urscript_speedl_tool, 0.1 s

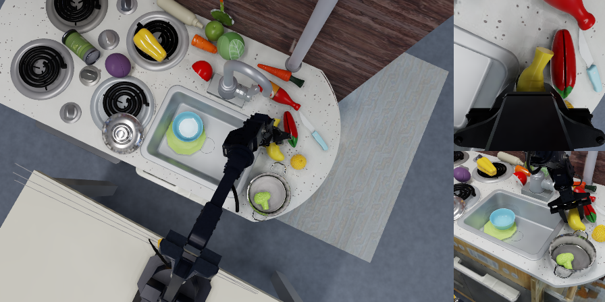R 106 815 109, 33 94 1, 94 -33 6, 31. Camera 905, 0 99 10, 100 0 0

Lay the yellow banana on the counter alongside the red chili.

speedl(in_tool([-0.004, -0.005, 0.006, 0.00, -0.08, -0.04]), a=5)
rq_move(55)
